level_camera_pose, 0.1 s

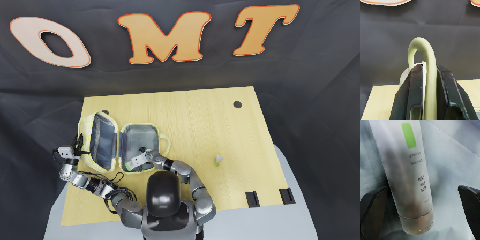R -201 1103 411, -48 82 31, -36 -50 79, 65. L -447 836 405, 10 -16 98, 99 0 -10, 9. Camera 1156, 1 86 51, 100 -1 0
R450776353452582531464450579065 L388709351510484598599500490009

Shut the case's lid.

R450772351448580530467449580065 L392707352512485598599507489004
